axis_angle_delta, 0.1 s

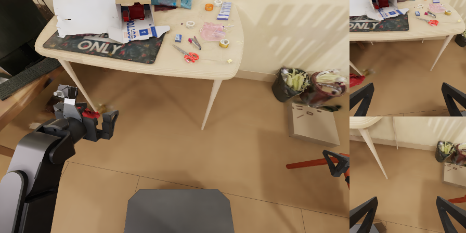R 356 -494 75, 82 -1 -57, -1 -100 1, 87. L 455 242 172, 84 -22 -50, -25 -97 0, 99. Base. Camera 218 27 552, 49 0 -87, 0 -100 0

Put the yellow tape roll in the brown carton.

right position: 0.0 0.0 0.0; rotation: 0.86 -0.28 -0.43 0.1; gripper: 8.7
left position: 0.0 0.0 0.0; rotation: -0.38 -0.62 0.69 0.1
base: 1.0 0.2 0.1
